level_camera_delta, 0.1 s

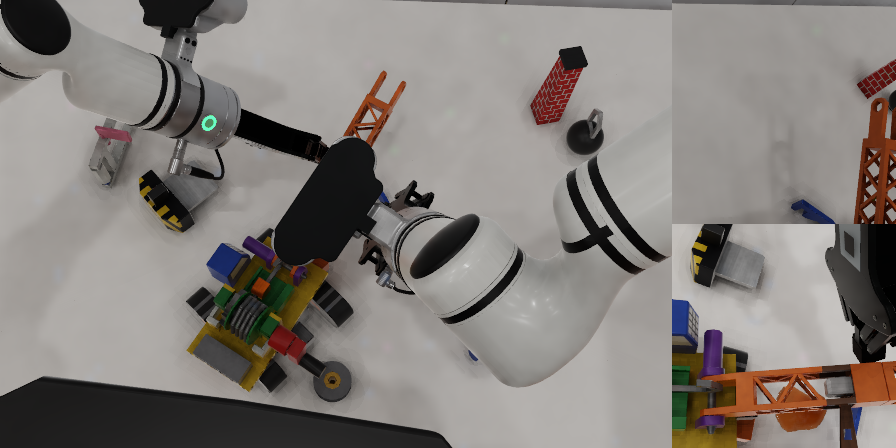R 49 652 268, -11 87 48, 55 -35 75, 17. L -16 645 339, 61 78 14, 74 -50 -46, 0. Camera 756, 0 93 38, 100 0 0

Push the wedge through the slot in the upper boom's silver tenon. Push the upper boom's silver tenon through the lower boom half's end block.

R491499505500500500485 L499501500500500500500
